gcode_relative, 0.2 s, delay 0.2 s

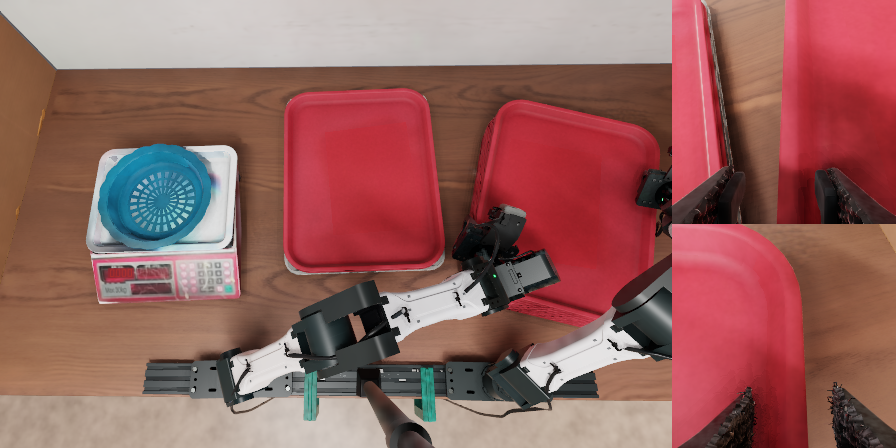R 396 -593 108, 68 -29 -68, -26 -95 14, 33. L 295 -218 112, 83 -10 -55, -25 -94 -22, 33. Camera 32 45 916, 31 2 -95, 1 -100 -2

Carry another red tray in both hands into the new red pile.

T1 G91 G1 X4.4 Y19.0 Z6.4 A-0.3 B0.0 C0.6 S38.3
T2 G91 G1 X1.9 Y16.7 Z5.9 A0.0 B-0.1 C0.9 S36.7
